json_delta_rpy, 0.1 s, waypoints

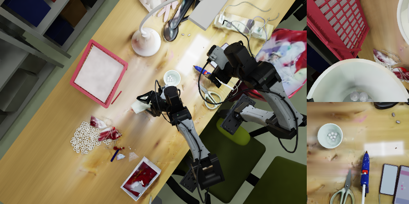R 273 -221 315, 46 1 -89, 1 -100 0, 98. L 431 60 141, 79 40 -47, -60 31 -74, 66. Camera 362 69 1254, 3 -4 -100, -81 -58 0

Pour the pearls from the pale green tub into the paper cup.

{"right": {"position": {"x": 0.0, "y": 0.0, "z": 0.1}}, "left": {"position": {"x": -10.1, "y": 1.4, "z": -12.1}, "rotation": {"roll": 8.7, "pitch": 1.2, "yaw": -2.3}, "grip": 0.66}}
